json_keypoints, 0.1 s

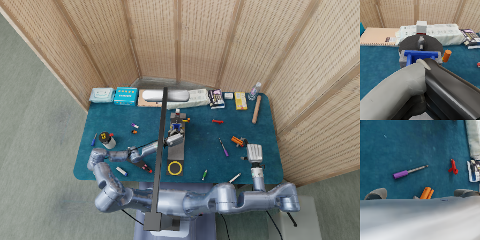R 325 -404 194, 45 40 -80, 87 0 49, 96, tips -13 75 142, -19 157 146, -29 85 92, -45 83 82, -60 78 70. L 436 0 183, 87 0 -49, 2 -100 4, 39, tips -2 90 120, 16 122 145, 19 65 66, 34 65 59, 50 71 53. Camera -83 -48 1322, 46 2 -89, 5 -100 0
{"right": {"points": [271.7, -453.0, 290.0, 274.7, -404.7, 165.9, 375.8, -404.3, 222.6], "thumb": [-13.1, 75.2, 142.4], "index": [-19.5, 157.3, 145.8], "middle": [-29.5, 84.8, 92.0], "ring": [-45.0, 82.8, 82.1], "little": [-60.1, 78.1, 70.3]}, "left": {"points": [331.2, 0.1, 241.8, 436.5, -29.3, 184.4, 435.3, 29.3, 182.1], "thumb": [-1.6, 90.4, 119.6], "index": [15.7, 122.3, 144.7], "middle": [18.6, 65.1, 66.1], "ring": [33.8, 65.4, 59.1], "little": [49.9, 71.2, 53.2]}}

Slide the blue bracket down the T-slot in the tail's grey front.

{"left": {"points": [329.0, -1.1, 236.8, 433.9, -11.5, 178.5, 433.6, 8.5, 177.8], "thumb": [-1.7, 90.2, 119.8], "index": [15.8, 121.6, 144.6], "little": [49.9, 71.3, 53.2]}}
